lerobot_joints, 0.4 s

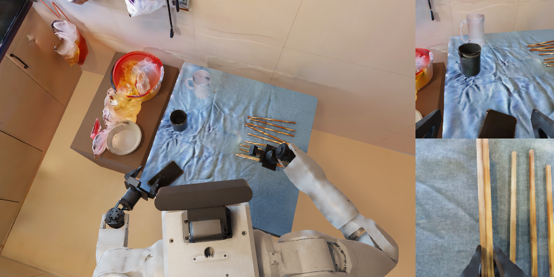R joints 13 -51 17 113 11 -41 55, 378 -269 49, 14 31 -94, 93 -37 1, 12. L joints -47 20 11 -130 14 8 31, 333 219 196, 78 -56 -27, -58 -81 0, 88. Camera 78 -6 1330, 32 -2 -95, -10 -99 -1
{"right_j1.pos": 13.5, "right_j2.pos": -51.0, "right_j3.pos": 17.2, "right_j4.pos": 113.0, "right_j5.pos": 11.4, "right_j6.pos": -40.9, "right_j7.pos": 55.2, "right_grip.pos": 13, "left_j1.pos": -47.0, "left_j2.pos": 20.3, "left_j3.pos": 11.4, "left_j4.pos": -130.2, "left_j5.pos": 13.9, "left_j6.pos": 7.9, "left_j7.pos": 31.2, "left_grip.pos": 98}

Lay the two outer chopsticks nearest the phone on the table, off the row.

{"right_j1.pos": 13.8, "right_j2.pos": -51.0, "right_j3.pos": 16.9, "right_j4.pos": 113.1, "right_j5.pos": 10.9, "right_j6.pos": -40.7, "right_j7.pos": 56.0, "right_grip.pos": 0, "left_j1.pos": -46.7, "left_j2.pos": 20.4, "left_j3.pos": 11.5, "left_j4.pos": -130.5, "left_j5.pos": 13.5, "left_j6.pos": 8.8, "left_j7.pos": 31.1, "left_grip.pos": 100}
